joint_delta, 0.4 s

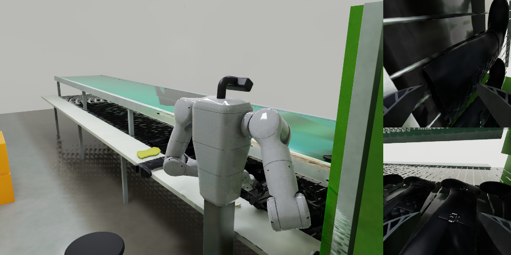R joints -127 -55 73 -109 23 -11 -19, 358 -206 95, 95 14 -27, 14 -99 -2, 89. L joints 96 -68 -44 -105 -103 -24 37, 363 -4 35, 67 -30 -68, 62 -28 73, 89. Camera -867 -767 785, 65 72 -25, 75 -67 0

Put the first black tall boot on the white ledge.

R476500503486486483483500 L501499496513494507466501
